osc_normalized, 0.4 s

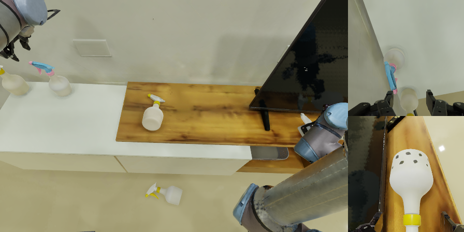R 421 -649 524, 32 -54 -78, -86 17 -47, 88. L 632 526 739, 15 30 -94, -94 34 -4, 55. Camera 74 9 1187, 53 -4 -85, -4 -100 2

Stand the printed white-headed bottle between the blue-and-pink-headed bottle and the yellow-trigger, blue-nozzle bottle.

[0.005, -0.004, -0.016, 0.000, 0.000, 0.000, -1.00, 0.000, 0.000, 0.000, 0.000, 0.000, 0.000, -0.25]
